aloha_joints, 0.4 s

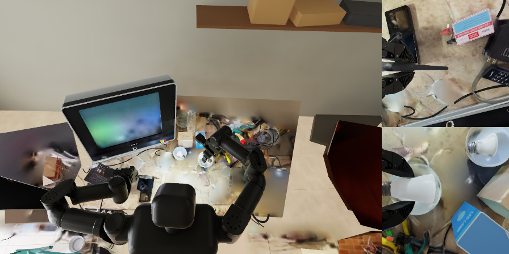R joints -86 -37 85 -84 -93 81 -9, 490 -180 74, 10 9 -99, 71 -71 1, 45. L joints 97 100 82 -156 178 -71 53, 340 275 116, 32 -3 -95, 94 -8 32, 18. Camera -131 -46 1346, 57 -1 -82, 1 -100 2
[1.689, 1.739, 1.423, -2.725, 3.112, -1.239, 0.926, 0.19, -1.504, -0.647, 1.487, -1.473, -1.624, 1.422, -0.156, 0.48]

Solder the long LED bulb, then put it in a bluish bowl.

[2.175, 1.776, 1.824, -2.601, 3.100, -1.217, 0.940, 0.00, -1.539, -0.639, 1.613, -1.462, -1.635, 1.331, -0.126, 0.00]
